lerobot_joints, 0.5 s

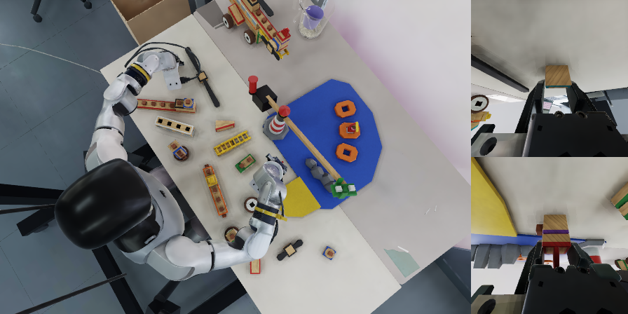R joints -57 -38 40 19 -82 -54 48, 376 -115 34, 51 5 -86, -7 100 1, 31. L joints -49 58 -31 53 68 -34 -53, 314 404 19, 22 43 -87, -88 47 1, 31. Camera 177 -135 900, 11 15 -98, 78 -63 0
{"right_j1.pos": -56.7, "right_j2.pos": -38.3, "right_j3.pos": 40.3, "right_j4.pos": 18.7, "right_j5.pos": -81.8, "right_j6.pos": -53.8, "right_j7.pos": 47.7, "right_grip.pos": 38, "left_j1.pos": -49.4, "left_j2.pos": 57.9, "left_j3.pos": -31.0, "left_j4.pos": 53.3, "left_j5.pos": 67.9, "left_j6.pos": -34.1, "left_j7.pos": -53.2, "left_grip.pos": 38}

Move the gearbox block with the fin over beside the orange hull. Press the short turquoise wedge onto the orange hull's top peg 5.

{"right_j1.pos": -54.8, "right_j2.pos": -46.2, "right_j3.pos": 34.5, "right_j4.pos": -0.9, "right_j5.pos": -66.6, "right_j6.pos": -61.2, "right_j7.pos": 59.9, "right_grip.pos": 0, "left_j1.pos": -49.4, "left_j2.pos": 57.9, "left_j3.pos": -31.0, "left_j4.pos": 53.3, "left_j5.pos": 67.9, "left_j6.pos": -34.1, "left_j7.pos": -53.2, "left_grip.pos": 0}
